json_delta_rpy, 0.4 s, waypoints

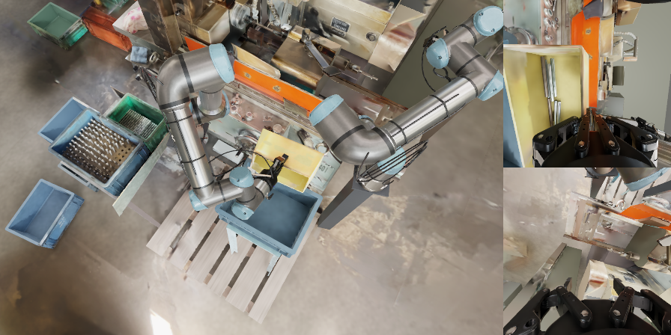R 368 -500 728, 47 -2 -88, 2 100 -1, 88. L -80 -36 475, 90 -35 -27, 27 -6 96, 6. Camera -614 -31 1658, 36 9 -93, 24 -97 0

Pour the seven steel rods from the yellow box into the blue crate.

{"left": {"position": {"x": -56.0, "y": 10.1, "z": -16.3}, "rotation": {"roll": -4.8, "pitch": -22.3, "yaw": 0.4}, "grip": 0.00}}
